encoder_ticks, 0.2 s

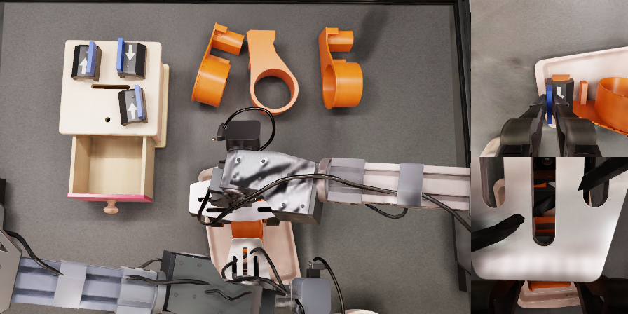R joints -8 27 -3 10 71 78, 25 -25 74, -18 -8 -98, -1 100 -8, 47. L joints -10 31 -10 1 65 -10, -81 -21 59, -1 -7 -100, 100 1 -1, 6. Camera 0 3 833, 16 -2 -99, 0 -100 2
1960,2353,2019,2157,2860,2941,47,1938,2403,1935,2058,2790,1938,6

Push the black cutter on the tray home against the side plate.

1960,2353,2019,2156,2860,2941,3,1938,2404,1933,2058,2792,1938,0
